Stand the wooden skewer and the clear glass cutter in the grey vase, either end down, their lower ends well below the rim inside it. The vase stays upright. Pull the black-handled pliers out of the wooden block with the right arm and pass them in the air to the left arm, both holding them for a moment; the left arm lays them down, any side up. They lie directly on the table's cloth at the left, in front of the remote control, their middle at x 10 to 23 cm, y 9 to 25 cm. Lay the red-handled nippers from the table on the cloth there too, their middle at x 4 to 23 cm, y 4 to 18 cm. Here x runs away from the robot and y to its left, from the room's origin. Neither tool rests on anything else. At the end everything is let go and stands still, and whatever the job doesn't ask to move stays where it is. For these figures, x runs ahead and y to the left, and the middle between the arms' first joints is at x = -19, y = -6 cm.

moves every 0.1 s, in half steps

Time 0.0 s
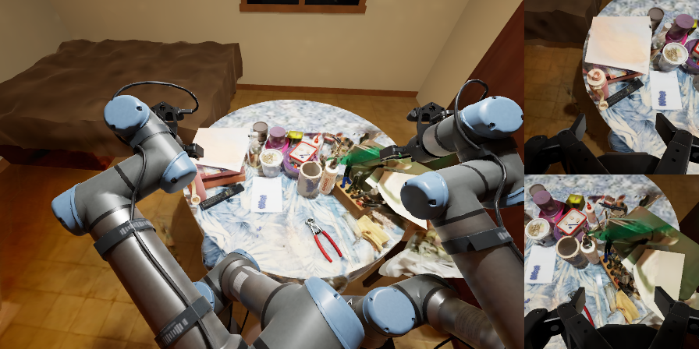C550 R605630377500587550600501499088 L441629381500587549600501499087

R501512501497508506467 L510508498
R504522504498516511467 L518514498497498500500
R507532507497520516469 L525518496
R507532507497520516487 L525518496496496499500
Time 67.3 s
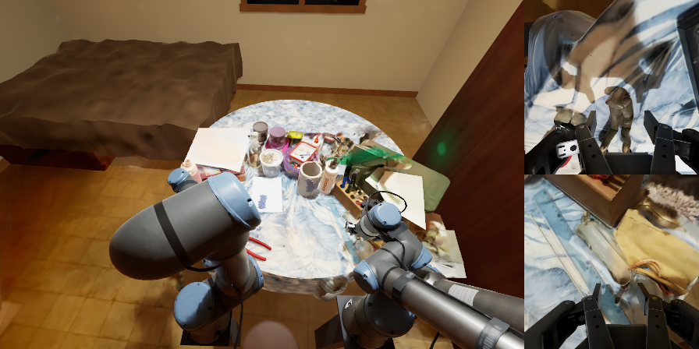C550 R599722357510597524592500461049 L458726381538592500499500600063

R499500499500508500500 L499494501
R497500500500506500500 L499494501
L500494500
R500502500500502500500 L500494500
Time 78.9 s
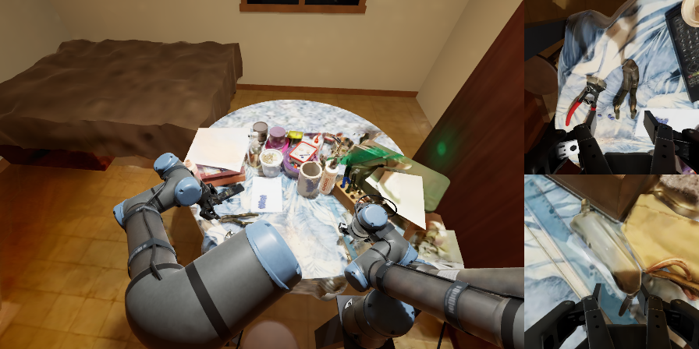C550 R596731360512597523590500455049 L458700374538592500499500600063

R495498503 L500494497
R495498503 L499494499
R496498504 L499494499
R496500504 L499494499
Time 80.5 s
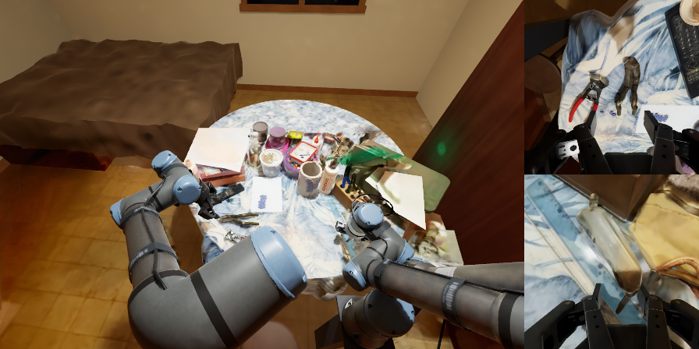C550 R593731361512597523590500455049 L458697372538592500499500600063

hold
hold
R504498501500498500500
R510498501501496499500
R510498501
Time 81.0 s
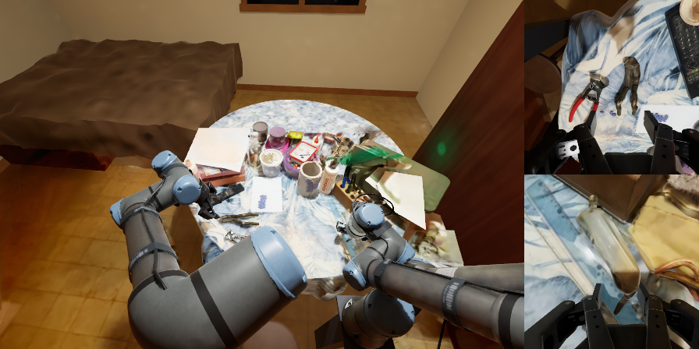C550 R594731361512597523590500457049 L458697372538592500499500600063

R508498500503496500500
R508498500501496501500
R510498498501494501500
R506498500
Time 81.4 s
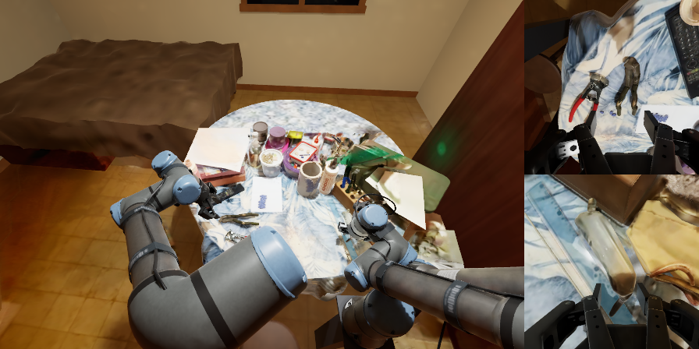C550 R595731361511596525591500459049 L458697372538592500499500600063

R506500500501492499500
R506500503501490499500
R507498501501488499500
R504498501500492500500
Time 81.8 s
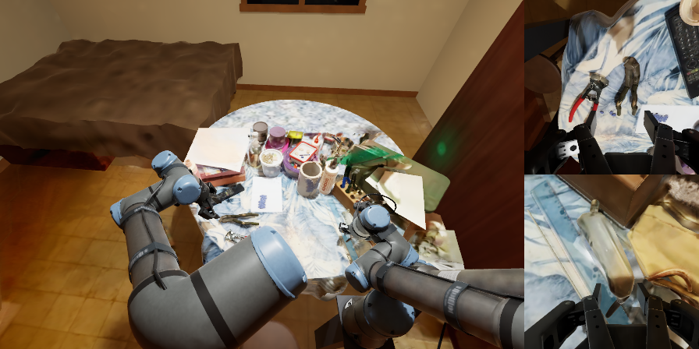C550 R596730361510596526594500465049 L458697372538592500499500600063

R503500500500490500500
R503500503503484500500
R504500504503480500500
R503500503503486500500
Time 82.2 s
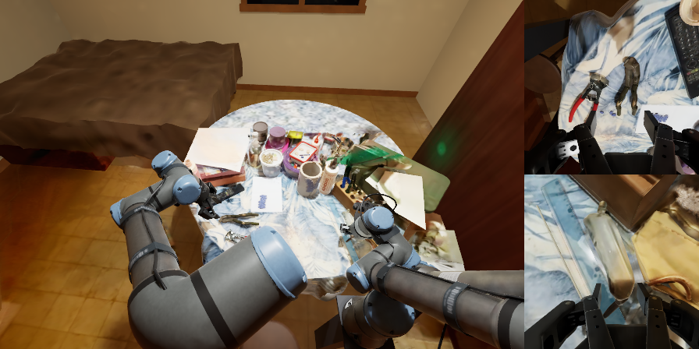C550 R597730362507596529597501474049 L458697372538592500499500600063

R504502501501484499500
R503500503501482499500
R504500504503476500500
R501500501501484501500
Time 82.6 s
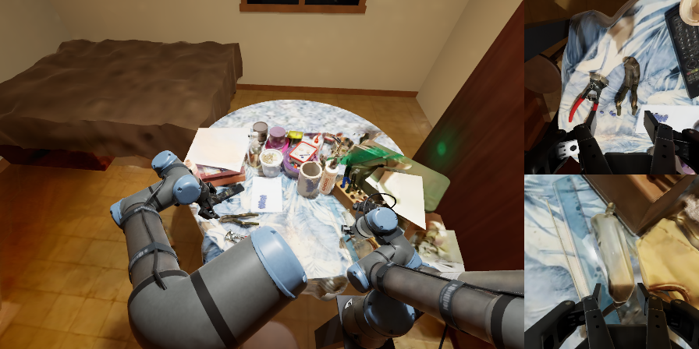C550 R597730363504595531599501485049 L458697372538592500499500600063

R501502501503484500500
R502500504501482499500
R503500505501478499500
R503500503501484499500
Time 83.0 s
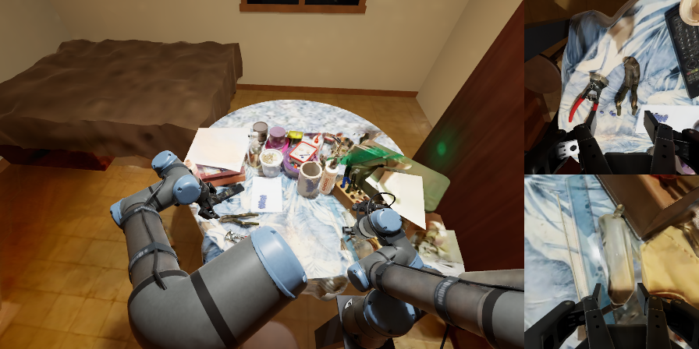C550 R597730363501595532600500497049 L458697372538592500499500600063

R501500501501492501460
R501500499500498500460
R501500499500500500460
R500500500500500500465
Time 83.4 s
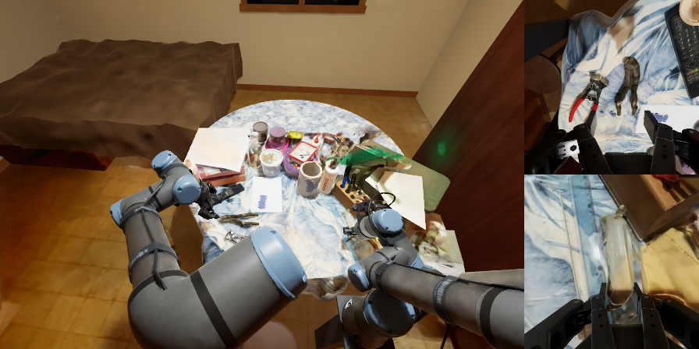C550 R598730363500595532600500499035 L458697372538592500499500600063

R500500500500500500465
R500502500500500500465
hold
hold
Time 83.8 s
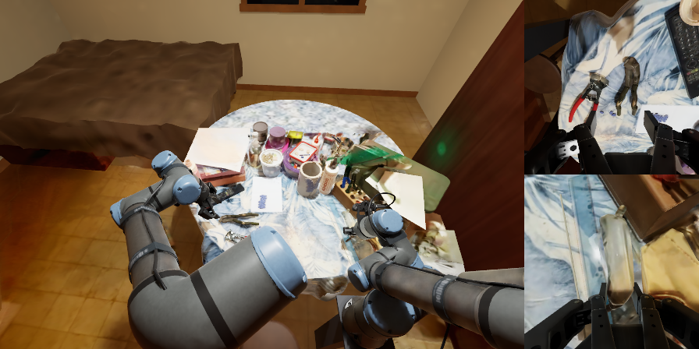C550 R598730363500594533600500499035 L458697372538592500499500600063

hold
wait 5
R496478496 L484480494
R491456492 L468460488
R487436494 L457444483
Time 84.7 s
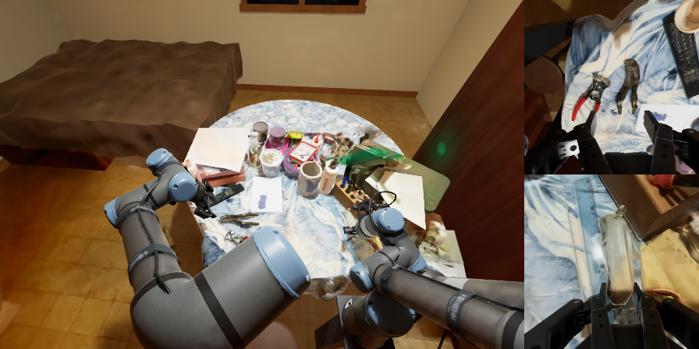C550 R597724362500595532600500499035 L454691371538593500499500600063

R487436494 L459446482
R483434501497496500490 L459446482
R479430505496492499490 L459446482
R473428519491484498490 L459446482
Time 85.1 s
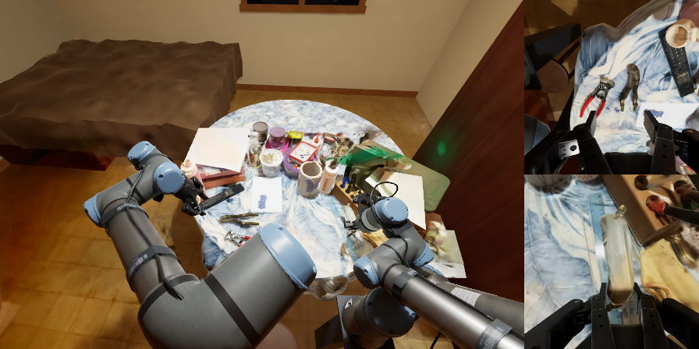C550 R594714362500595530600499502035 L447682368538593500499500600063

R470426524490480496490 L459446482
R463422539484474494490 L459446482
R460420545483472492490 L459446482
R456418552480468493490 L459446482
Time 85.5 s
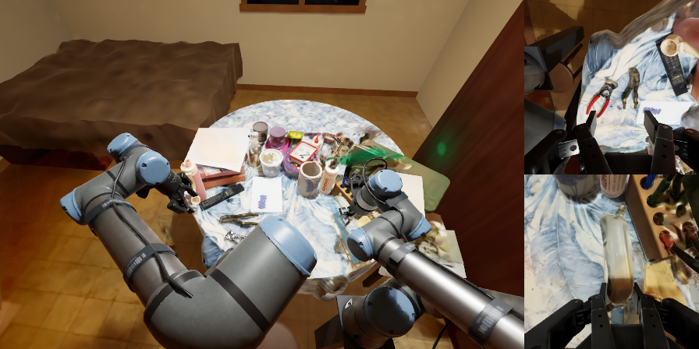C550 R587699369500598520598496519035 L440672365538593500499500600063

R456418552478468491490 L459446482
R455418554478466491490 L459446482
R455418554478466491490 L461448484
R455418554480466493490 L459448482
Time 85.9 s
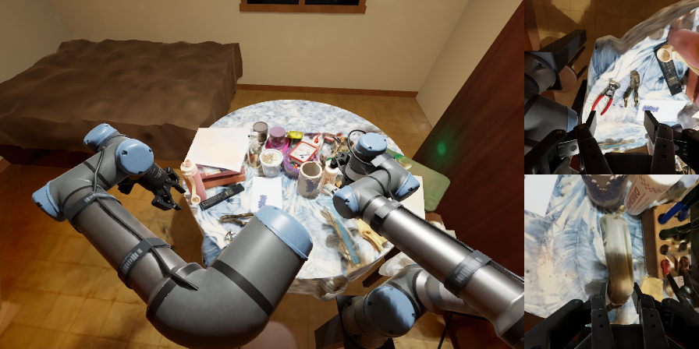C550 R579684378502600506592495540035 L433662362538593500499500600063

R455418554478466491490 L459448482
R455418554478466491490 L458446484
R455418554478464491490 L458446484
R455418554480466493490 L459446482
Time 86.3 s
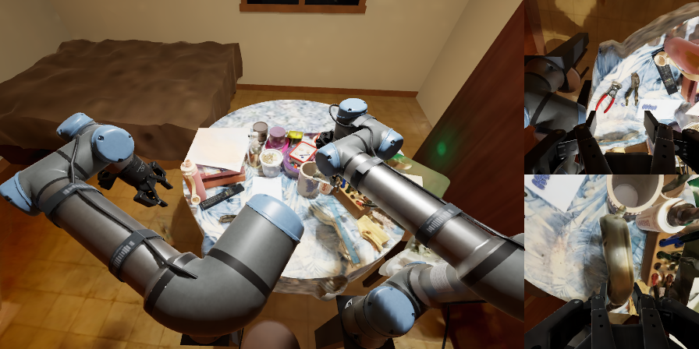C550 R571669388508599493580497560035 L425652359538593500499500600063

R455418554478466491490 L459448482
R469448534486478495490 L475468489
R487478515494490497490 L488488495
hold
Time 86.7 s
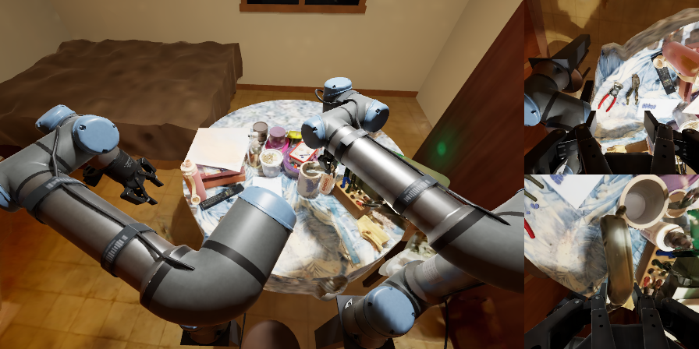C550 R566661394512598487572500569035 L421647357538593500499500600063

hold
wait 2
R499500513498492493490
R498500523492484485490
R496502531490480478490
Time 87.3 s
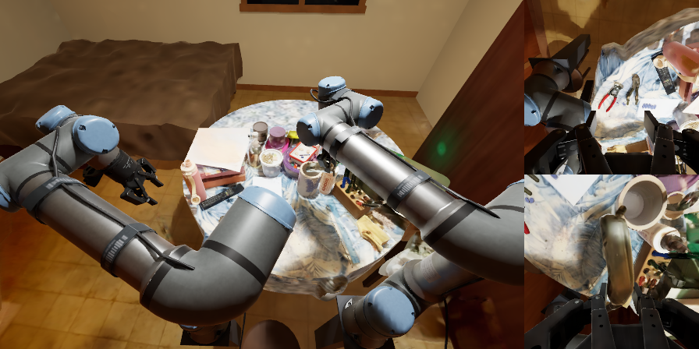C550 R566661396519597485568498573035 L421647357538593500499500600063

R497502530490480478490
R499504531492480479490
R499502531489478479490
R498502533489478479490
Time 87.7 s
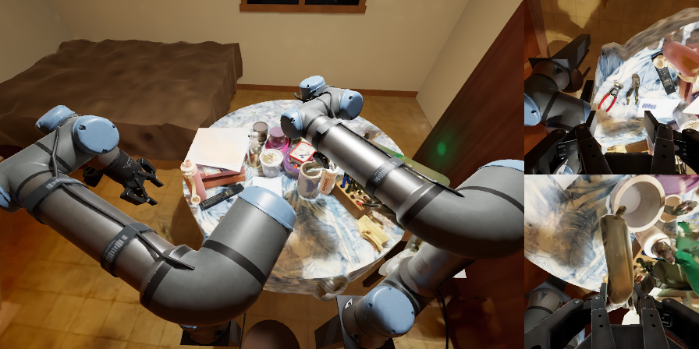C550 R566661402534593483557494582035 L421647357538592500499500600063

R496502531490478478490
R496504531492480479490
R496502531490480478490
R498502533490480478490
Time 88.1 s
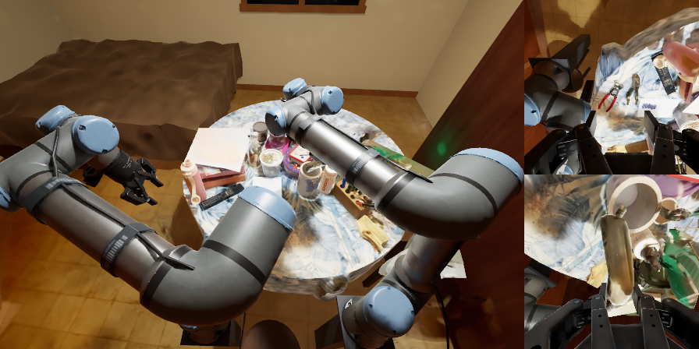C550 R565662407549586483545492589035 L421647357538592500499500600063

R498502533490478478490
R498504533490480478490
R496502531489480479490
R496502531489480479490
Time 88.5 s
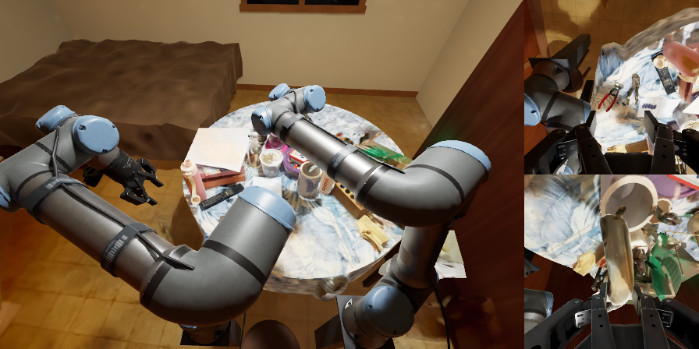C550 R565662413562577485532492594035 L421647357538592500499500600063

R496502531489478479490
R498502533490478478490
R498502533490478478490
R498504533492480479490
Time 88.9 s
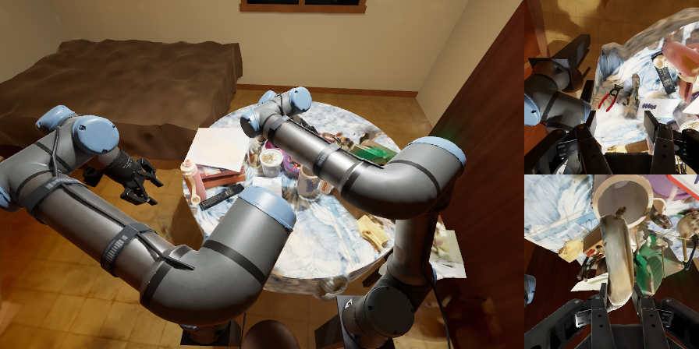C550 R564662419573567490518495598035 L421647357538592500499500600063

R496504531492480479490
R497508527492484482490
R496510523492484485490
R497516519494488489490
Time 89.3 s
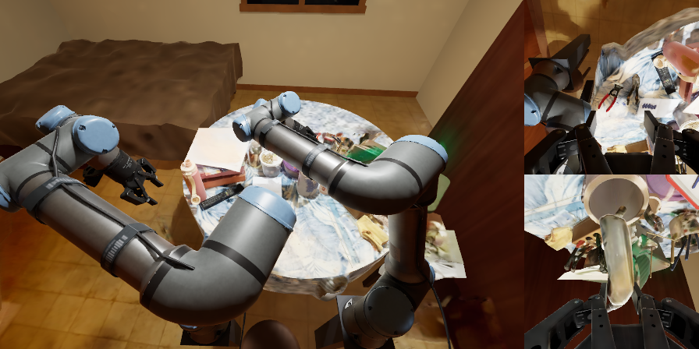C550 R564663424581558496506498600035 L421647357538592500499500600063

R497518516495490490490
R496524510497494492490
R496526507497496495490
R496530502
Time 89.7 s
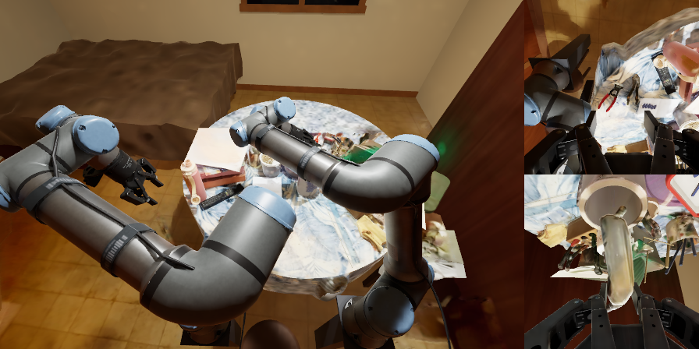C550 R563667425584555498503500600035 L421647357538592500499500600063

R497532500
R499534499
R497534500
R497534500
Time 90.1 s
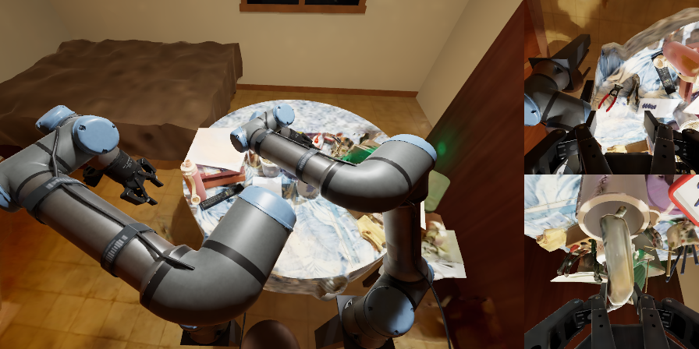C550 R563673425584555498503500600035 L421647357538592500499500600063

R496534499
R496534499
R497534500
R497534500
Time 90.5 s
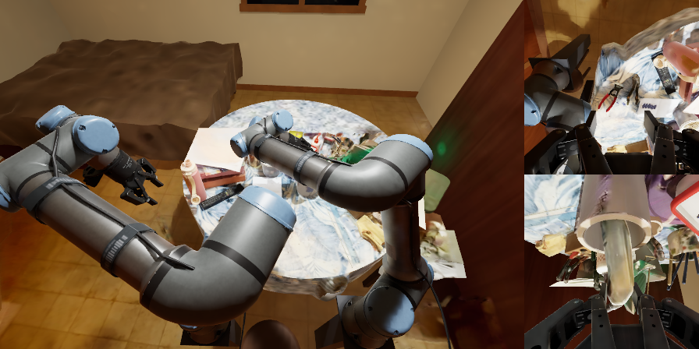C550 R562678425584555498503500600035 L421647357538592500499500600063

R497534500
R496534499
R496534499
R497534500
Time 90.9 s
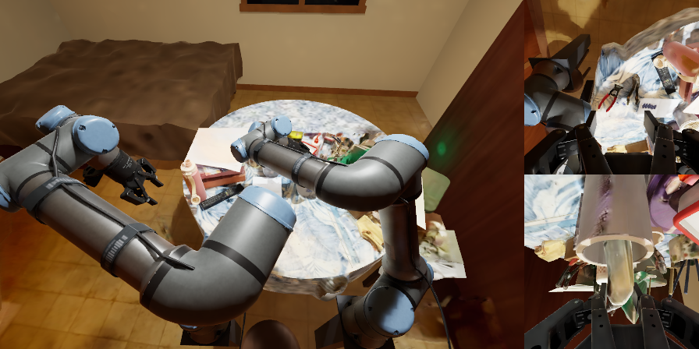C550 R561684425584555498503500600035 L421647357538592500499500600063

R497534500
R499534499
R497534497
R499532499
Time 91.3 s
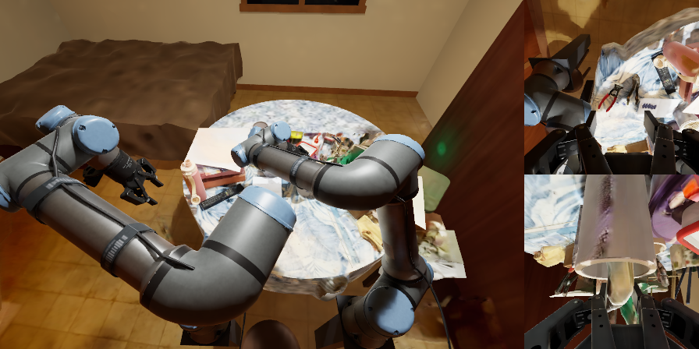C550 R561690425584555498503500600035 L421647357538592500499500600063

R497532500
R497526500
R499522499
R499516499
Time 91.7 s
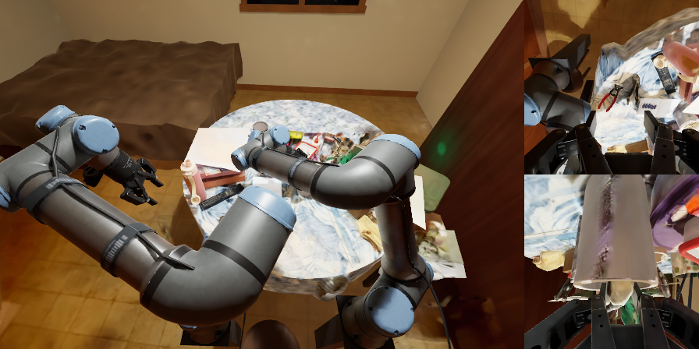C550 R561694425584555498503500600035 L421647357538592500499500600063

R500512500
R500508500500500500514
R501504499500500500510
R501502499500500500510
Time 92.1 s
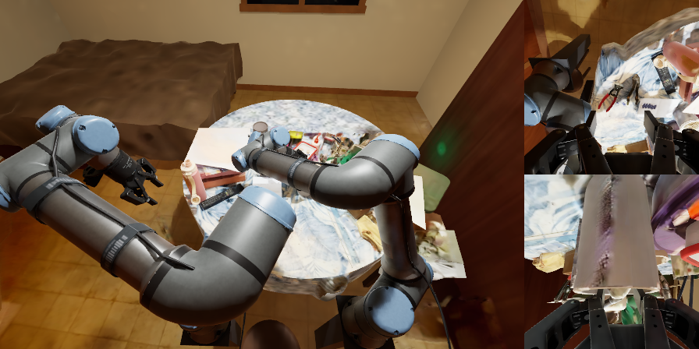C550 R561695425584555498503500600043 L421647357538592500499500600063

R500500500500500500505
hold
hold
hold
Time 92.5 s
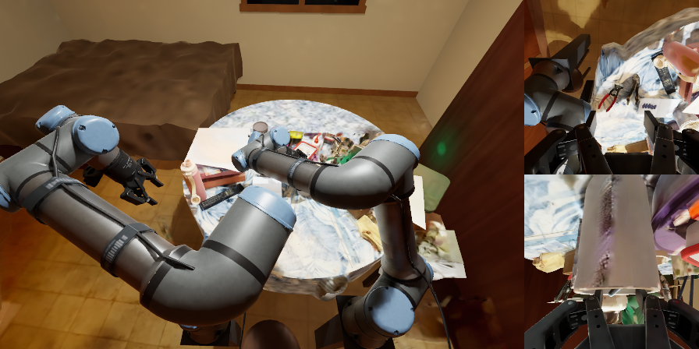C550 R561695425584555498503500600045 L421647357538592500499500600063

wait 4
R499496501
R497492500
R489470501
R482452500
R484436488502504504500
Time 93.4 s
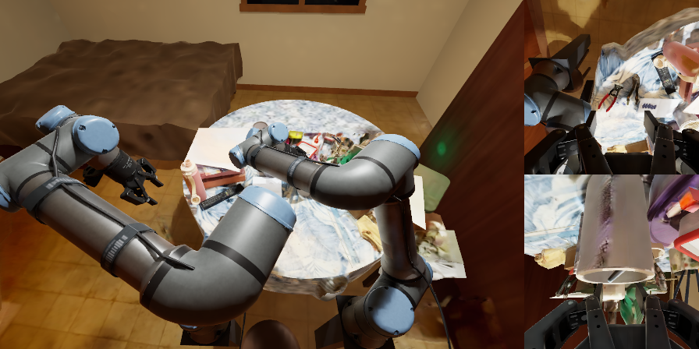C550 R559689425584555498503500600045 L421647357538592500499500600063

R490432475500508508500
R501422450501514520500
R508418434501520525500
R510446450501514520500
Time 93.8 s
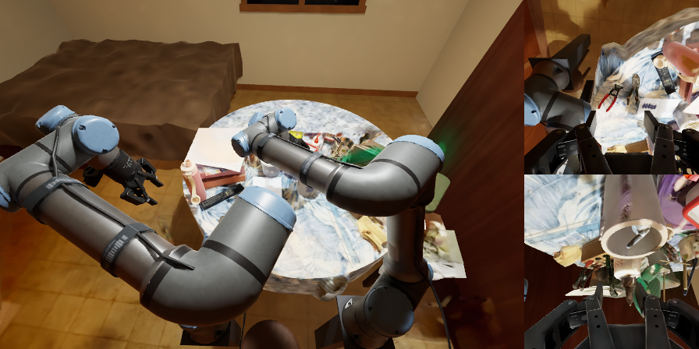C550 R559676416576564491512500599045 L421647357538592500499500600063

R506478478500506508500
hold
hold
hold
hold
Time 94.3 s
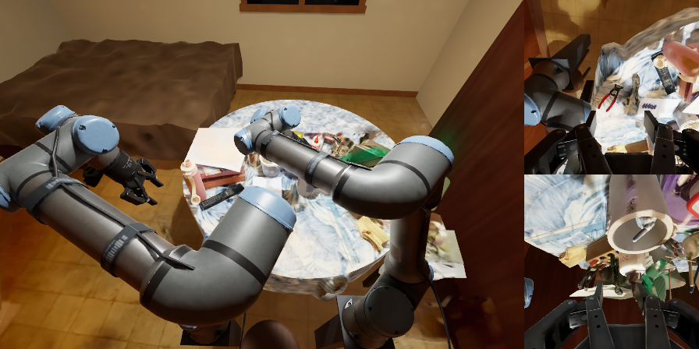C550 R559674415575566490513500599045 L421647357538592500499500600063

R505508491501506501464
R508516483504510504464
R510522477507514507466
R510520477508514509483
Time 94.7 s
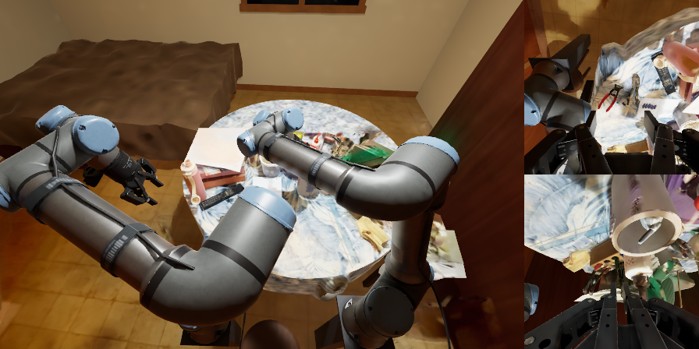C550 R560677412572568488519497598010 L421647357538592500499500600063

R512520478508514509500
R512520478506514508500
R510520480507514507500
R509520478507514507500
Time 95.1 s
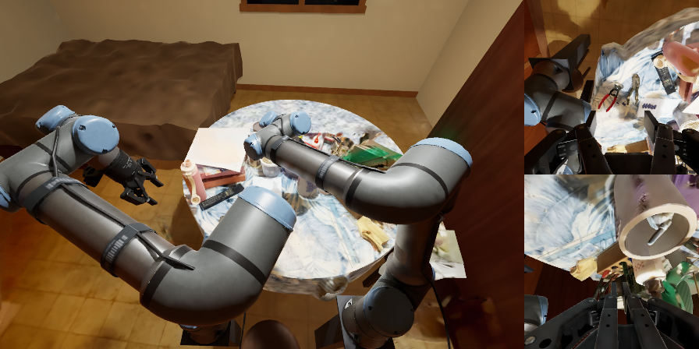C550 R562681408567573485527494596009 L421647357538592500499500600063

R510520477509514508500
R510520477507514507500
R512520478506514508500
R510520480506514508500
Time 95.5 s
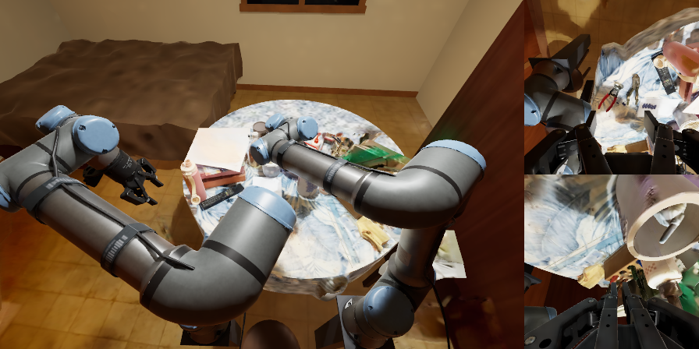C550 R564684404562576483536492593009 L421647357538592500499500600063

R512520478508514509500
R509520478509514508500
R510520477507514507500
R509522478507514507500
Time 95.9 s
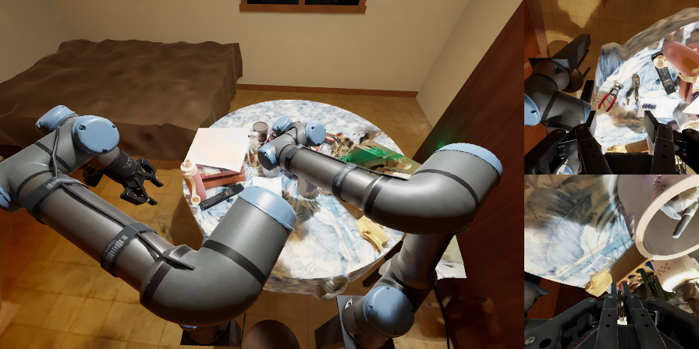C550 R566688400557580482544489589009 L421647357538592500499500600063

R512522478507514507500
R510520480508514509500
R510520477506514508500
R509520478506514508500
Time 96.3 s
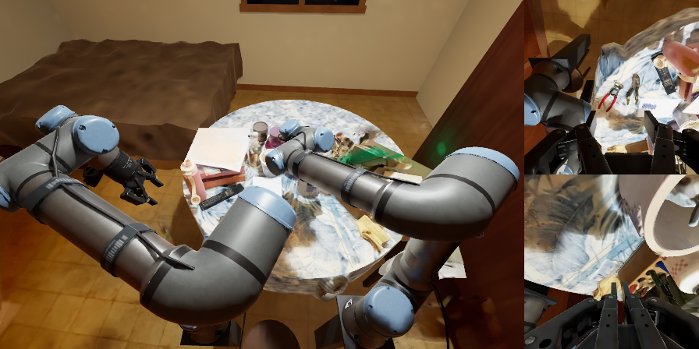C550 R567692396551584481552488584009 L421647357538592500499500600063

R510520477507514507500
R510520480509514508500
R510520477509514508500
R509520478506514508500
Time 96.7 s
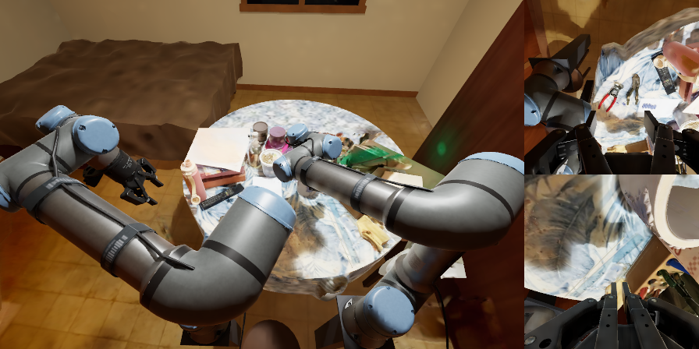C550 R569696392545587481560486579009 L421647357538592500499500600063

R509520478506514508500
R510520480506514508500
R512520478507514507500
R510520480507514507500
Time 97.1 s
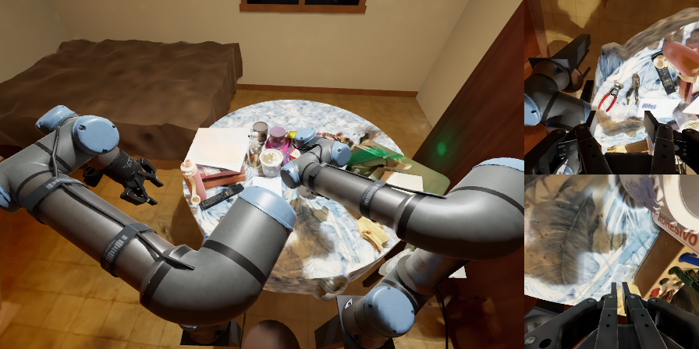C550 R571699388539590481567486573009 L421647357538592500499500600063

R509522478507514507500
R509522478508514509500
R510520477508514509500
R510520480509514508500
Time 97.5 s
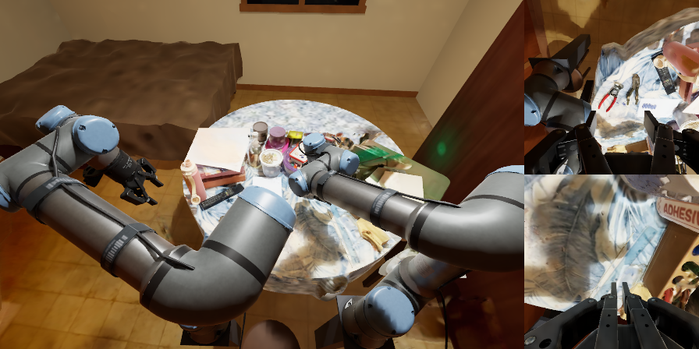C550 R573703384533593483574486566009 L421647357538592500499500600063

R510520480507514507500
R510520480507514507500
R509520478506514508500
R509520478506514508500
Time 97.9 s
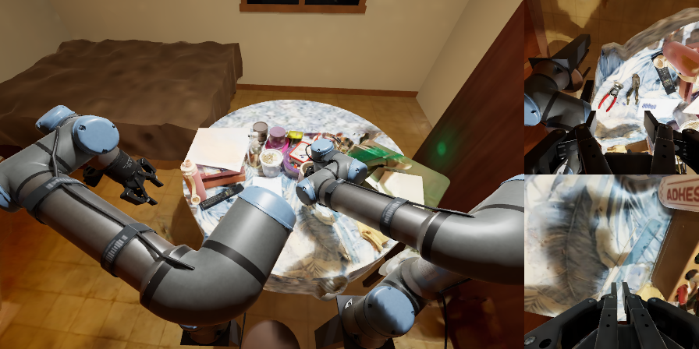C550 R574707380527595484580487559009 L421647357538592500499500600063

R509520478506514508500
R512520478507514507500
R510520480507514507500
R510520480507514507500
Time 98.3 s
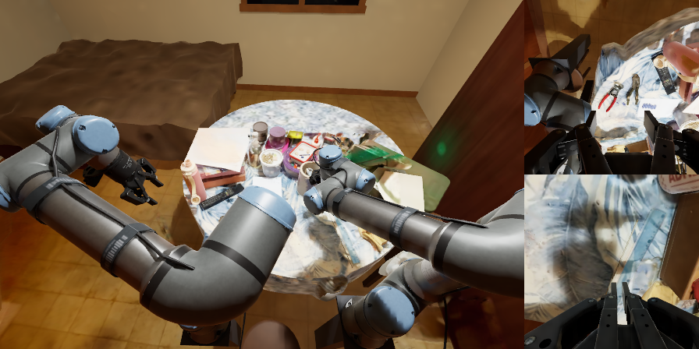C550 R576711376521597487585488551009 L421647357538592500499500600063

R509520478508514509500
R510520477508514509500
R509520478506514508500
R509520478507514507500
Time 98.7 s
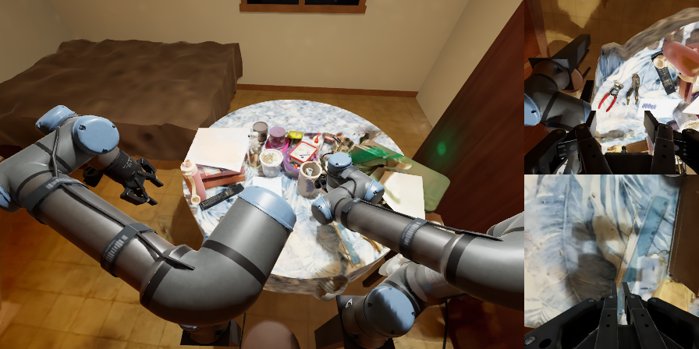C550 R578714372515598490590491543009 L421647357538592500499500600063

R510522480507514507500
R510520480509514508500
R510520480506514508500
R509520478506514508500
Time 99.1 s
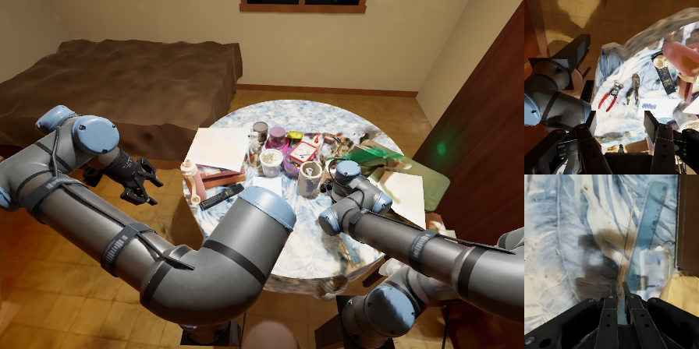C550 R580718369509599493594493534009 L421647357538592500499500600063

R509520478506514508500
R510520480507512507500
R506512487504508504500
R506512487504508504500
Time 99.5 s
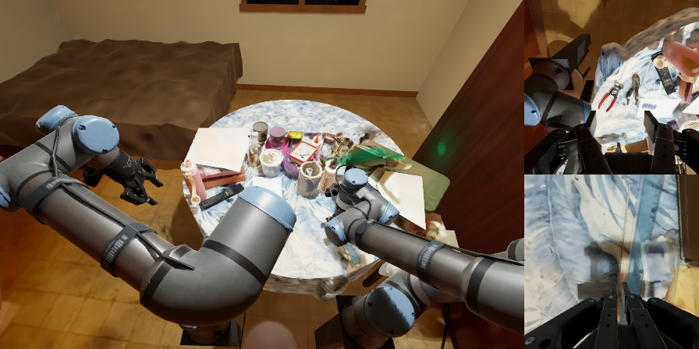C550 R581721365505600497596496528009 L421647357538592500499500600063

R505512488503508505500
R508514485505510507500
R505512488503508505500
R505512488504508504500
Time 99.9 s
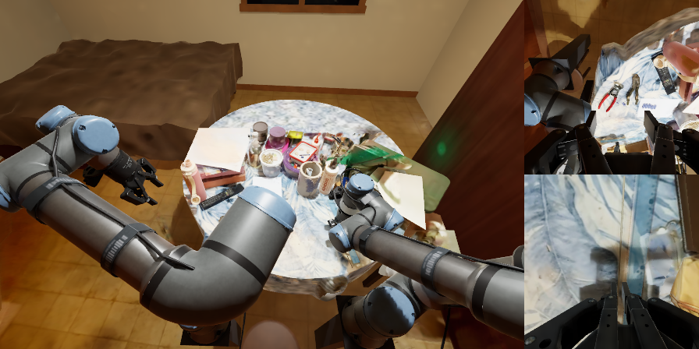C550 R582724363501600499597499522009 L421647357538592500499500600063

R504512490503506503500
R502512491
R503510494
R503510494501502501500
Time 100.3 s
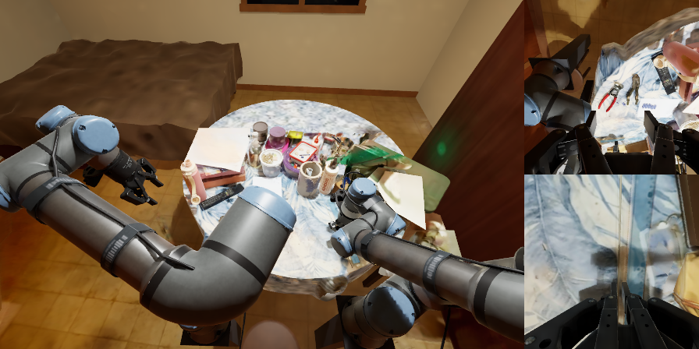C550 R583725362501600501598499521009 L421647357538592500499500600063

R503510494
R503510494
R501510496
R501510496499502501500
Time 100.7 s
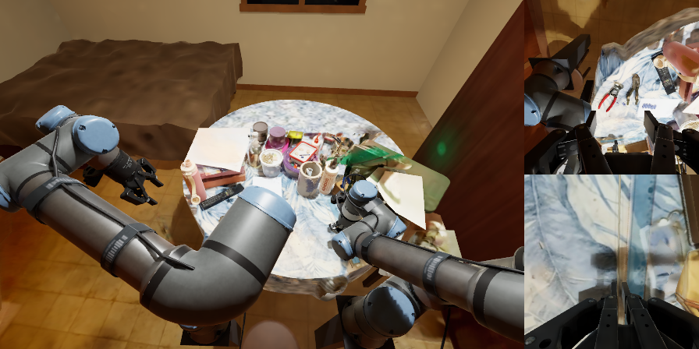C550 R583727361500600501598500520009 L421647357538592500499500600063

R500508497
R501506499
R501506499
R501506499
